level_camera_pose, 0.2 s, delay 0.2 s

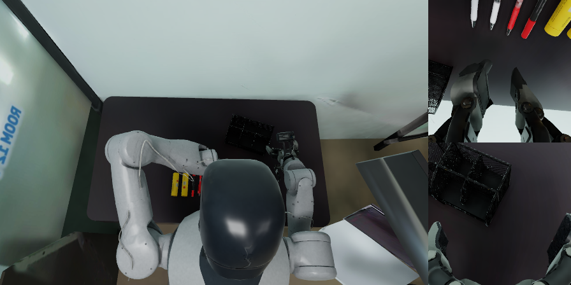R 295 1114 416, -10 59 80, 99 1 12, 121. L -55 1174 326, -3 99 17, -98 0 -22, 20. Camera 1310, -1 93 36, 100 1 0
R574779354490559580599501512121 L486793332497599517402500478020

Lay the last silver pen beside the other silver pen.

done
